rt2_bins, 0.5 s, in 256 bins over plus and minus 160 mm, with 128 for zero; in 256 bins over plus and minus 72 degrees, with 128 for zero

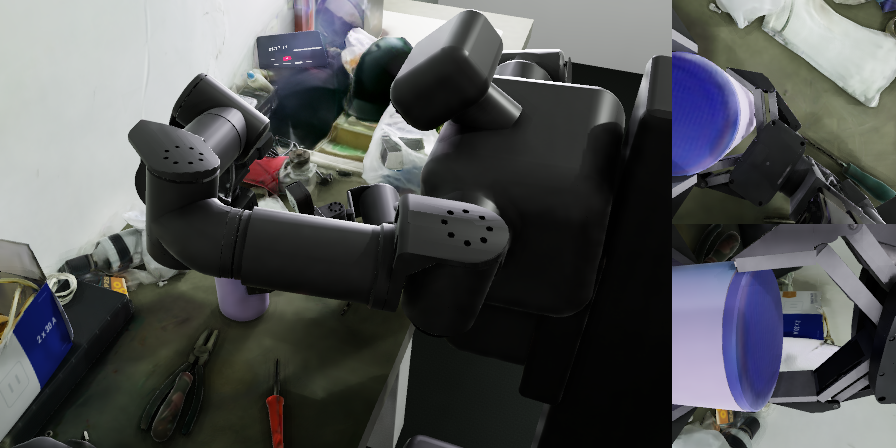R 415 -11 90, 64 76 -9, 76 -64 0, 94. L 407 -23 150, -2 -14 -99, -100 8 0, 93. Camera -90 791 996, 28 -71 -65, -93 -36 0

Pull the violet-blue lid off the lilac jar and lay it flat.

0 128 129 123 128 128 128 76 128 129 134 128 128 128 78
